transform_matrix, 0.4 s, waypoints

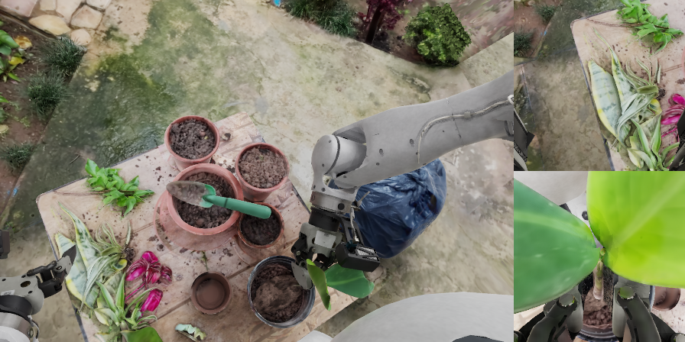R 200 -58 192, -66 58 -48, 51 81 29, 7. L 452 345 229, 79 -23 -58, -27 -96 1, 121. Camera 191 177 890, 32 -33 -89, -47 -87 15
right matrix: -0.554 0.511 -0.657 0.200 0.055 0.810 0.584 -0.058 0.830 0.288 -0.477 0.192; gripper: 0.007
left matrix: 0.557 -0.271 0.785 0.452 -0.146 -0.962 -0.228 0.345 0.818 0.012 -0.576 0.229; gripper: 0.121

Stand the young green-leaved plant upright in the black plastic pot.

right matrix: -0.549 0.511 -0.661 0.198 0.057 0.812 0.581 -0.059 0.834 0.281 -0.475 0.190; gripper: 0.006
